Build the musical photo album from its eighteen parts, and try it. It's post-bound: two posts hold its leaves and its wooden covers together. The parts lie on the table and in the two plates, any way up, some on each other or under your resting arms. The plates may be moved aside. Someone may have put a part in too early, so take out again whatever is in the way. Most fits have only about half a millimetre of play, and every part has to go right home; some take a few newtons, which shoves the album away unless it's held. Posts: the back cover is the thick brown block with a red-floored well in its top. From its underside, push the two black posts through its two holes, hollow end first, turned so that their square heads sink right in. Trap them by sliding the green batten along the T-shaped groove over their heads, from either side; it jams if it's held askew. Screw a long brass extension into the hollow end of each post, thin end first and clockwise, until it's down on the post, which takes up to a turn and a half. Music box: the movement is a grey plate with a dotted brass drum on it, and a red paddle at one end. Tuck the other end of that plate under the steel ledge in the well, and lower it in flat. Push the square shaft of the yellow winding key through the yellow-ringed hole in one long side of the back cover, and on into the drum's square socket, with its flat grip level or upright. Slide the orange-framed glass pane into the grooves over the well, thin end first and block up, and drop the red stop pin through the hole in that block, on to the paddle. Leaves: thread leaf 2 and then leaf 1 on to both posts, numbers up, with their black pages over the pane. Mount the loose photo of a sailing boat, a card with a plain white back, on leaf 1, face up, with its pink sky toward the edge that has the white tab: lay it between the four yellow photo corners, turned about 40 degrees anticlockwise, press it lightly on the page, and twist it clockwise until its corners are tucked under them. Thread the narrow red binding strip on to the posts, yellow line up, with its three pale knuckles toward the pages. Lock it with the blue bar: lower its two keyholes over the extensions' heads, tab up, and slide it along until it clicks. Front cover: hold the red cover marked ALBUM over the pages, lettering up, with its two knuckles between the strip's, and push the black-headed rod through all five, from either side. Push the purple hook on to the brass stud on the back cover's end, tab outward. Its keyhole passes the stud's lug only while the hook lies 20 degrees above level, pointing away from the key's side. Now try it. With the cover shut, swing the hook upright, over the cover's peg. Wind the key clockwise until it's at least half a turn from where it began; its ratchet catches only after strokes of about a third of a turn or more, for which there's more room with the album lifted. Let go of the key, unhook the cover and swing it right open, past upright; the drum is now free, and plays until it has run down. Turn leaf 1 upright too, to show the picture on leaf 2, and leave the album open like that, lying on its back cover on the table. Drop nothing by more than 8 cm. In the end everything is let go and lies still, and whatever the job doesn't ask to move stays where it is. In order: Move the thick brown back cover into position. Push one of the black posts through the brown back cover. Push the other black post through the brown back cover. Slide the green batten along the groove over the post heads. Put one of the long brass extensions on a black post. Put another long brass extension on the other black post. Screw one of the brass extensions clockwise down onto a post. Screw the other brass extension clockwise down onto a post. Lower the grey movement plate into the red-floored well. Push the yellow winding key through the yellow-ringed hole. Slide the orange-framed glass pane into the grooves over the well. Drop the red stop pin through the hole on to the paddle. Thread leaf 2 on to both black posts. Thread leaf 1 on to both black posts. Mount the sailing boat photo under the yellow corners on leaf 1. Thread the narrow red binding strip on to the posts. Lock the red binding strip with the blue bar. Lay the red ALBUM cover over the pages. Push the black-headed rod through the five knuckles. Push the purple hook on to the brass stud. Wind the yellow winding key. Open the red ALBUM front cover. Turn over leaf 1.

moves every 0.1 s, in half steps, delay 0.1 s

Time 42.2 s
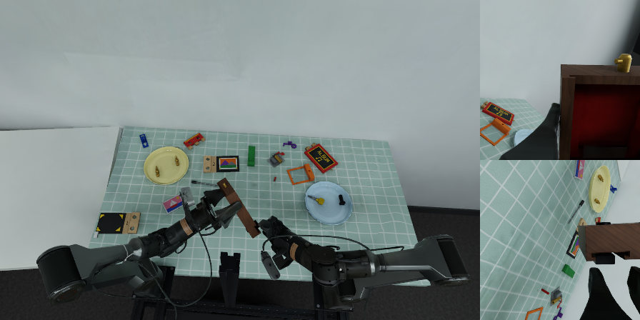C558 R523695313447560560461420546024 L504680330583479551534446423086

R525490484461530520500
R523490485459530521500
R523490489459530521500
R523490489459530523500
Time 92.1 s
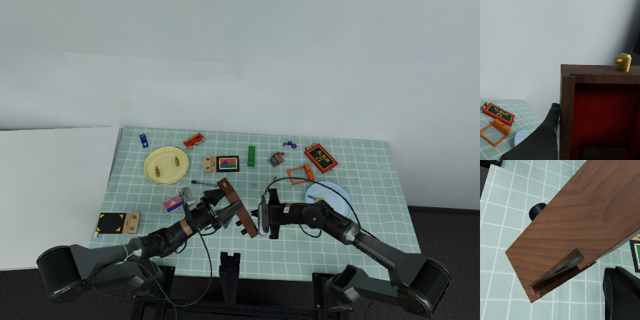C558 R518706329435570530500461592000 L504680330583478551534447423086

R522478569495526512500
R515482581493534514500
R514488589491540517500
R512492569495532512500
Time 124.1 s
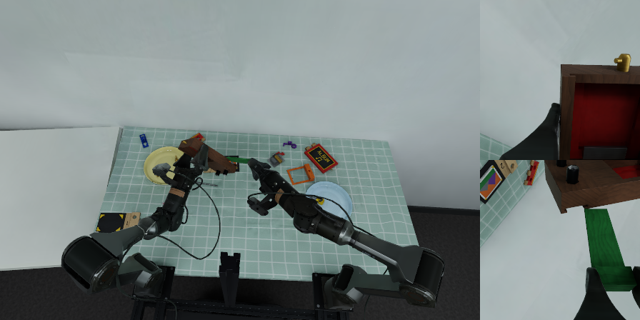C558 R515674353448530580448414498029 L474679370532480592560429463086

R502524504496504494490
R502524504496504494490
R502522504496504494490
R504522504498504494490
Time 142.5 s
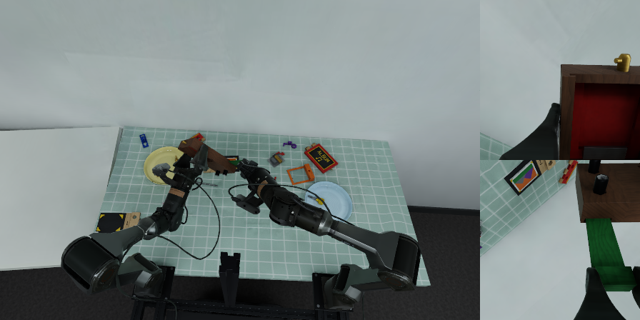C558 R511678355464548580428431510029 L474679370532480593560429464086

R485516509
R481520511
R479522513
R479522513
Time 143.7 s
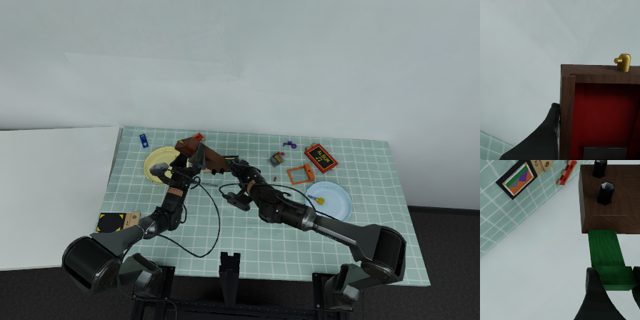C558 R505684360465546582429431509029 L471681371528482594564431468086

R476532503 L521488491503510492490
R474534504494498500490 L523486489503512492490
R476532501494498500490 L523484489503512492490
R476532501494496500490 L525482486505512490490
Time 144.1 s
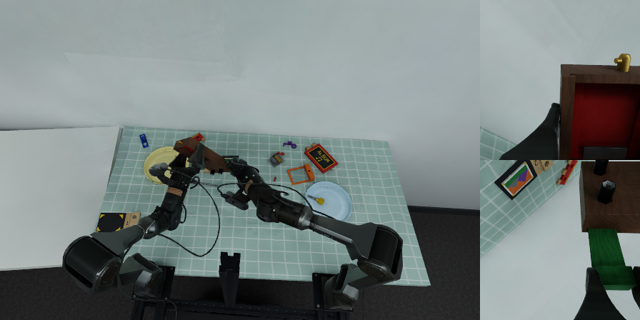C558 R504685361466546582429431509029 L470682372527483595565431469086

R476532499494496500490 L527482486505514490490
R476532499494496500490 L529480486505514490490
R476532499494496500490 L529478484505514490490
R476530499494496500490 L531478484507514490490
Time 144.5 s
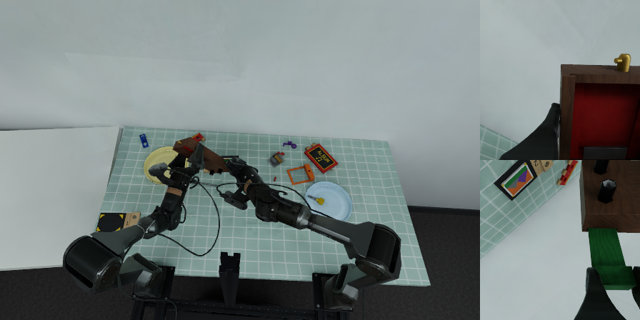C558 R503686361466546582429431510029 L469683372526484595566431470086

R478530497494496500490 L531478484507514490490
R478530497494496500490 L531476484507516490490
R478528497494496502490 L533474484507516490490
R478528495494496502490 L531474484507516490490
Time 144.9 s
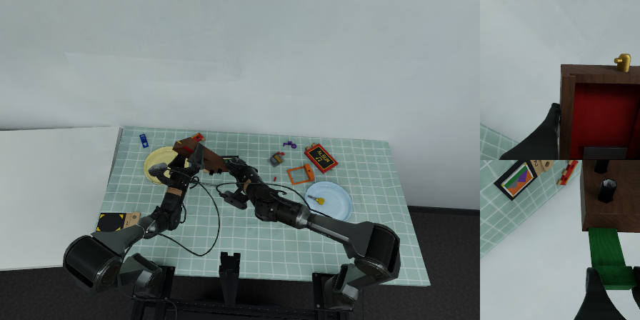C558 R503686362466546582428431510029 L469683372526485595566431471086

R480528495494496500490 L533474484507516490490
R480528495494496500490 L533474484507516490490
R480528495494496500490 L533474484507516490490
R480528495494496500490 L533474484507516490490
R480528495494496500490 L533474484507516490490
R480528495494496500490 L533474484507516490490
R480528495494496500490 L533474484507516488490
R480526495494496500490 L533474484507516488490
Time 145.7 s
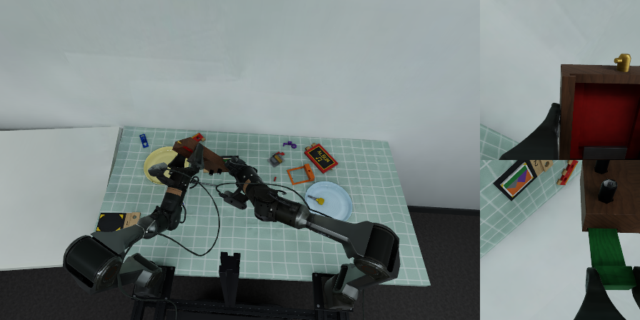C558 R502687362466546582428431510029 L469683372526484595566431471086

R482522495494496502490 L529476484507514490490
R492506495 L515482491506506496490
R494504494 L513482491506506496490
R494502494 L513482491506506496490
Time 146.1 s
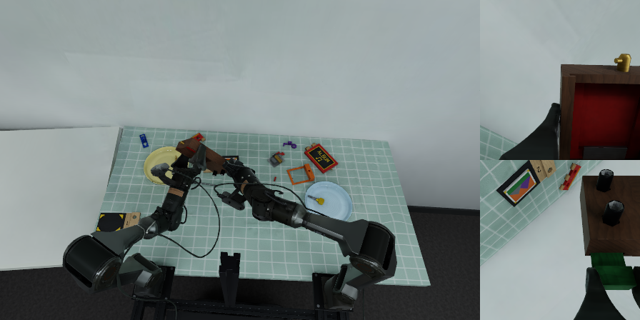C558 R501690362466548581428431511029 L472682371529483594563429468086

R494502494 L513482491506506496490
R494502494 L513482491506506496490
R494502494 L513482491506506496490
R494502494 L513482491506506496490
R494502494 L513482491506506496490
R494502494 L513482491506506496490
R496502494 L512484493506506496490
R496502494 L512484493506506496490
R496502494 L512484493506506496490
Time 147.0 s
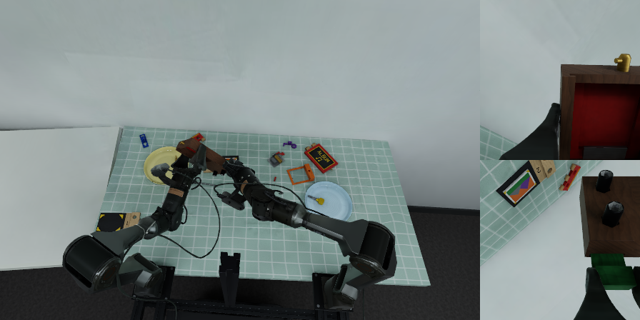C558 R501690362466548581428431511029 L472682371529483594563429468086

R496502494 L512484493506506496490
R496502494 L512484493506506496490
R496502494 L512484493506506496490
R496502496 L510486493504506496490
R496502496 L510486493504506496490
R494502496 L508488496504504496490
R494502496 L508488496504504496490
R494502496 L508486496504504496490
R494502496 L508488496504506496490
R494502496 L508488496504504496490
R494502496 L508488496504504496490
R494502496 L508488496504504496490
R494502498 L508488496504504496490
R494502498 L508488496504504496490
R496502496 L512486495504506496490
R494504498 L514484495504508494490
R494504498 L516482495504508494490
R494504498 L518480495503510492490
R494504498 L520478495503510492490
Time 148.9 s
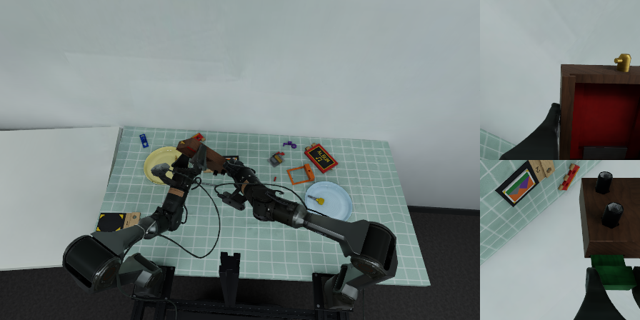C558 R501689362466548581429431510030 L472681371530482594562429466086

R494506498 L520478493503510492490
R494508498 L520480493503510492490
R492508499 L520480493503510492490
R492508499 L520480493503510492490
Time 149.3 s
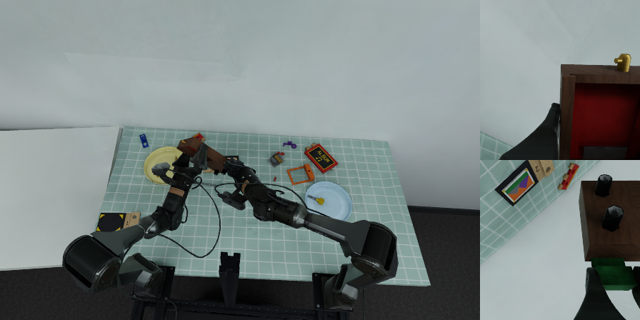C558 R502689362466547581429431510030 L473680371531481593562429465086

R492508497 L520480493503510492490
R492508497 L518482493501510492490
R492506499 L508492498500506494490
R492508499 L508494498500506494490
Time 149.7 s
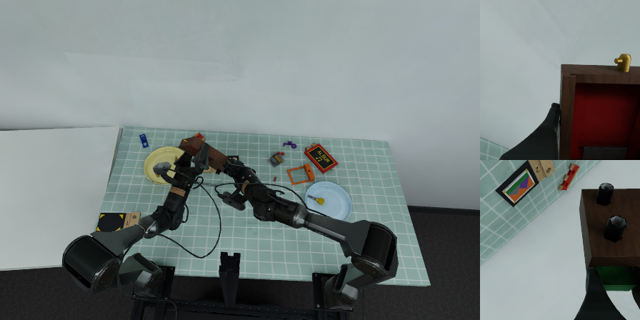C558 R502689362465548581429431510029 L475678371533479592560430462086

R492508499 L508494498500506494490
R492508499 L508494498498506494490
R492508499 L508494498498506494490
R492508499 L508494498498506494490
R492508499 L508494498498506494490
R494508498 L508494498498506494490
R492508499 L508494498498504494490
R492508499 L508494498498504494490
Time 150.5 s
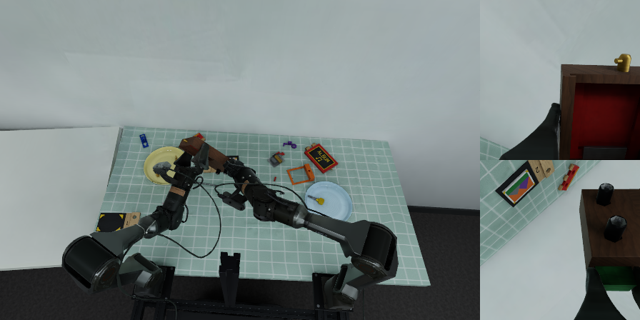C558 R501689362465548581429430510029 L475678370533479592560430462086

R494508498 L508494498500506494490
R492508499 L508494498500506494490
R492508497 L504498498498502494490
R492506497 L500502498
R492506495 L500504498498500496490
R492506493 L498506498
R492506495 L496506498496500498490
R492508495 L496508498
R492508495 L494508500
R492508495 L494510500496498498490
R492508495 L494510500
R492508495 L496510500
R492508495 L494510500
R492506495 L494508500
R494508494 L496510500
R494508494 L496510500
R492508495 L496510500
R492508495 L494508500
R492506495 L494508500
R492506495 L494508500
R492506495 L496508500
R492506495 L494508500
R494506494 L496508500
R494506494500498498514 L496508500
R494506494498498498510 L496508500
R494508496498498498506 L496508500
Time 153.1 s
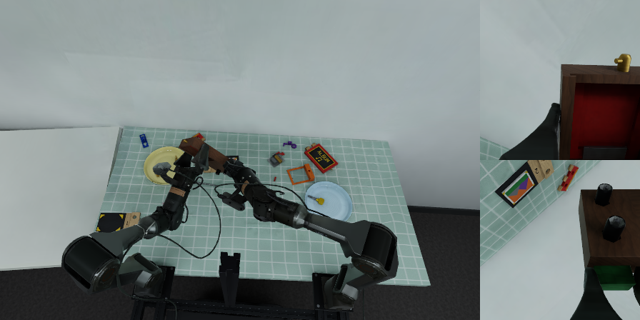C558 R501689361465547581429430510036 L475678370533479592561430462086

R496508498 L492506502
R496508500 L492504504
R496506500 L492504504
R498506500 L492504504
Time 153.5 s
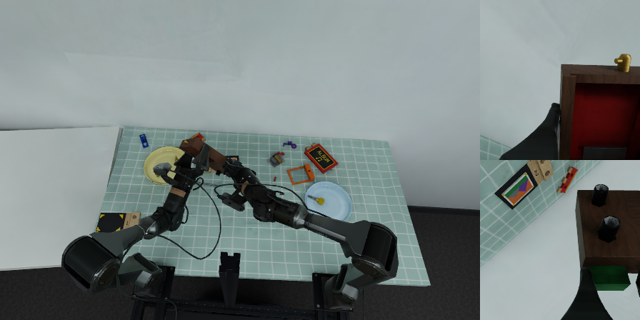C558 R501689361464548580429430510039 L475679370534479592561430462086

R496506500 L492504504
R503500488 L492504504
R507492478 L492504504
R508492475 L492504502
R512494473 L494502502
R514494475 L494504504500496504490
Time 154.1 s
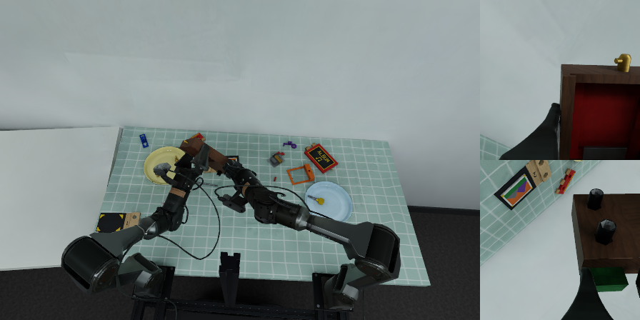C558 R501688359463548580429430509039 L475678370534479592557428462086

R517494479 L492506506500494506490
R517496485500504496500 L490508507500494508490
R521494491502506494500 L489510509499492510490
R528488496504508494500 L489514511497492512490
